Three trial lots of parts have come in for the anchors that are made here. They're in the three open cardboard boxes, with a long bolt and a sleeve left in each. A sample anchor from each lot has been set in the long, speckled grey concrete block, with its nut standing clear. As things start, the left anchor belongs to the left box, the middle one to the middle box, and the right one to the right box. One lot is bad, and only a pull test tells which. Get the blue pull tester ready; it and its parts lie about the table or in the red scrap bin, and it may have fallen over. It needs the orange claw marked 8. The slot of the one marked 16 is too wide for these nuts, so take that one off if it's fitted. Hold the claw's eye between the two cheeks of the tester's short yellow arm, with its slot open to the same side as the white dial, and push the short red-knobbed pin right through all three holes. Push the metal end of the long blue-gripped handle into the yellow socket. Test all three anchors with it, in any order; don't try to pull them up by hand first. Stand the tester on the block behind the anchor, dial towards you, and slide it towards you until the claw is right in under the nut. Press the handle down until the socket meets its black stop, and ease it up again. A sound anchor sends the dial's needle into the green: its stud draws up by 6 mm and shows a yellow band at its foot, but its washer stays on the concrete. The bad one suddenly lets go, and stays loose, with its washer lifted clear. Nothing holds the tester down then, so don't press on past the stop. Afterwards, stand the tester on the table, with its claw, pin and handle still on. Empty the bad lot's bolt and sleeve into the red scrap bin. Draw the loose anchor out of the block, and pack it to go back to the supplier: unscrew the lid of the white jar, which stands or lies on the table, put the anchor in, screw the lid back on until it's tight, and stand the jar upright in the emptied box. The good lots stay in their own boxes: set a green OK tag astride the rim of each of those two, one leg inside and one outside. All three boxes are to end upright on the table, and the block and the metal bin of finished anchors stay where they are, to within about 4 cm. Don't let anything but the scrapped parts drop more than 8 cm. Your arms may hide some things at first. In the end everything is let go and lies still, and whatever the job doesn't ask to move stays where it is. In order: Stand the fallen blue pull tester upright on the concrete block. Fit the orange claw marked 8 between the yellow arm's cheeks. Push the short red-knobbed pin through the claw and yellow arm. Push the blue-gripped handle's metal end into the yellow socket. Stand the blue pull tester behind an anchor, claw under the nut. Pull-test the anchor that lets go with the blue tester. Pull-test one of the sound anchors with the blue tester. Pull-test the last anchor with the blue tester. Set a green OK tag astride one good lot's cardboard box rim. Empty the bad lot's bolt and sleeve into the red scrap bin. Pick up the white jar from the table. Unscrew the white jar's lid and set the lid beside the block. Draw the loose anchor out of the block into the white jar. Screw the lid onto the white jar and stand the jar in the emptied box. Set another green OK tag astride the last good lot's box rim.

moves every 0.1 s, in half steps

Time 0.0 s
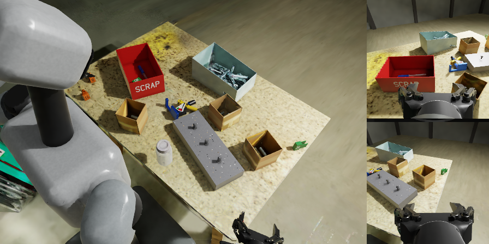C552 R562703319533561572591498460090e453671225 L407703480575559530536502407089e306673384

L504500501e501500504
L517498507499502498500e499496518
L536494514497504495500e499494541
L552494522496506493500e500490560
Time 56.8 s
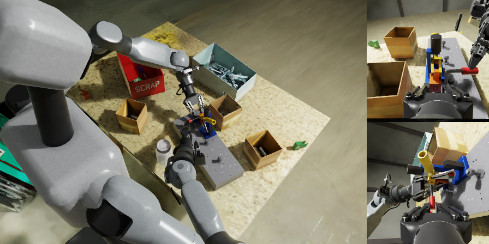C552 R512735433505529596514595471015e537693277 L527747441540563434413502450027e428652465

R505504504500502500490 L504502495
R505504504 L505504491
R503502503 L503504490
L500502494
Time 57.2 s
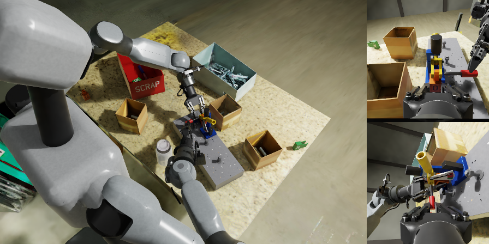C552 R513736433506529596514595471015e537694278 L527748440540563434413502450027e429652465

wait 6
R502502501
R504502501
R506502502
R505502504
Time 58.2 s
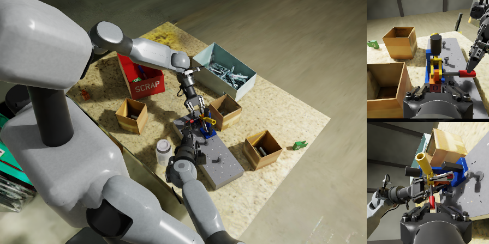C552 R514736433506529596514594470015e537694278 L527748440539563434413502450027e429652465

R507500504
R509496506
R512494508
R516494509
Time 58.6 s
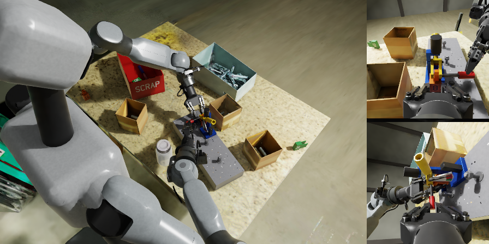C552 R514737434505529595514594470015e537694278 L528748440540563434413502450027e429652465

R520494510
R525494509
R525494507
R527492507 L497502495
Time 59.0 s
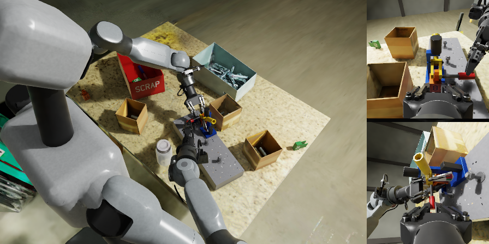C552 R514737435504529596513595470014e538694279 L528748441540564434414503450027e429651465

R529492508 L497502495
R533492509501506498490 L495502495
R533494509501506496490 L496502493
R535494509501506496490 L494502490
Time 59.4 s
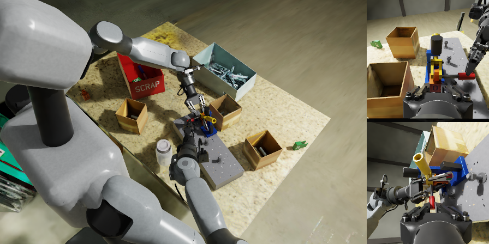C552 R514737436504529595513595470014e538694279 L528747441541564435414503449027e429651465

R537494508501506496490 L493504488
R539494509501506496490 L493504488
R541494509501506496490 L491504487
R544494508501506496490 L492504485
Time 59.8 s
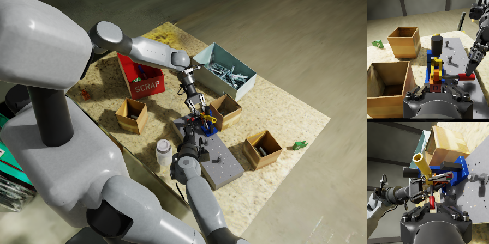C552 R515737437503530595513595470014e538695280 L529747442542564435414504448027e429651465

R545494508501506496490 L490504483498506501490
R549494509501508496490 L490504483498506501490
R550494507502508494490 L489506480497506503490
R548494505502508494490 L487506480497506503490
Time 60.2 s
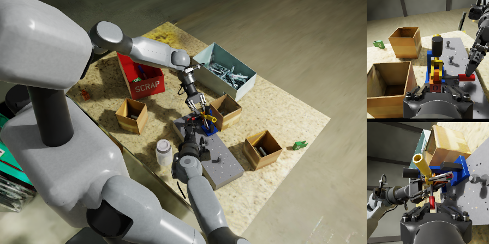C552 R515737438502529596513595471014e538695280 L529747443542564436415504448027e429651465

R548494505502508494490 L485508479497506503490
R546494504502508494490 L485508477497506503490
R546494504501508496490 L485508477497506503490
R547494502501508496490 L485508479497506503490
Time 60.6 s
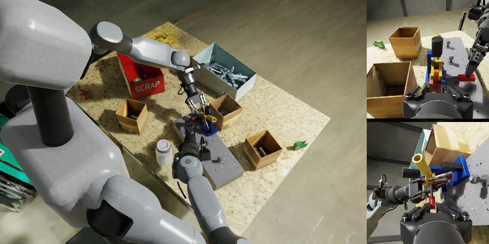C552 R515737438502529596513595471014e538695280 L530747443542564436415504448027e429651465

R547492502502510494490 L485508479497506503490
R547494502502510494490 L485508477497506503490
R547494502502510494490 L485508479497506503490
R547494502502508494490 L483508479497506503490
R547494502502508494490 L483508479497506503490
R547494502502510494490 L483508479497506503490
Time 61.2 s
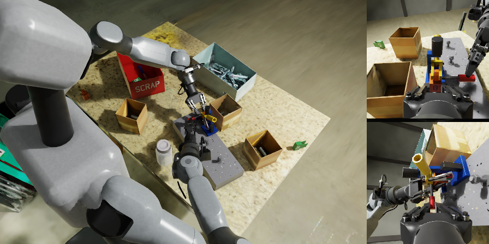C552 R515737438502529596513595471014e538695280 L530747443543564436415504448027e429651465

R547494502502510494490 L485508477497506503490
R547494502502510494490 L483508477497506503490
R500500500500500500490 L483508479497506503490
L483508479496506505490
R508498500 L485508479497506503490
